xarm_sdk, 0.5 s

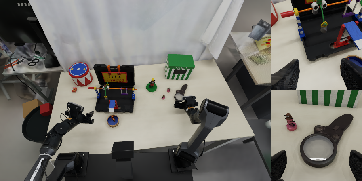R 373 -392 51, 86 5 -50, 5 -100 0, 89. L 245 233 194, 71 -29 -64, -37 -93 0, 60. Camera -112 -33 950, 54 -3 -84, -5 -100 0
right.set_servo_cartesian([373.2, -392.0, 51.0, -179.6, -59.8, 2.6])
right.set_gripper_position(761)
left.set_servo_cartesian([244.7, 232.6, 193.9, 179.6, -50.2, -21.4])
left.set_gripper_position(515)

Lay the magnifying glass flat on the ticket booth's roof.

right.set_servo_cartesian([392.4, -390.0, 36.2, -180.1, -59.8, 3.5])
right.set_gripper_position(773)
left.set_servo_cartesian([244.6, 232.7, 193.7, 179.5, -50.1, -21.3])
left.set_gripper_position(523)
